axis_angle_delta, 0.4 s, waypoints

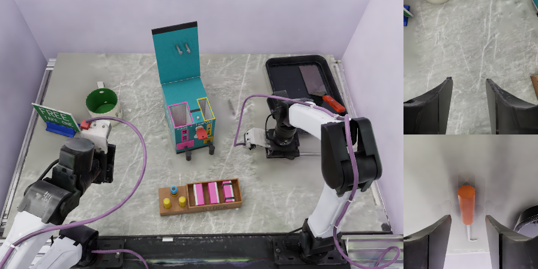R 310 -294 30, 3 -8 -100, 100 2 3, 45. L 203 255 181, 78 -13 -61, -17 -99 -1, 40. Camera -174 22 975, 50 -3 -87, -2 -100 3

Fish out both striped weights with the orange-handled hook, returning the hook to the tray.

right position: -0.1 -0.1 -1.5; rotation: -0.27 0.79 -0.56 1.8; gripper: 4.6
left position: 0.0 0.0 0.0; gripper: 4.0
